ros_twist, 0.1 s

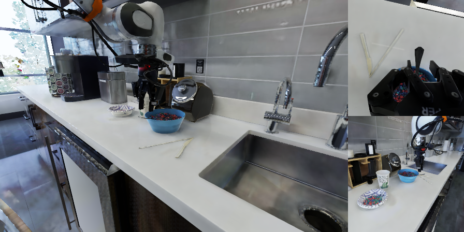R 478 -108 275, -17 0 -99, 0 100 0, 45. Camera 28 -503 437, 81 49 -31, 52 -85 0

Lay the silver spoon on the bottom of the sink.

twist: {linear: {x: -0.009, y: -0.003, z: -0.042}, angular: {x: 0.00, y: 0.00, z: 0.00}}
gripper: {position: 0.045}
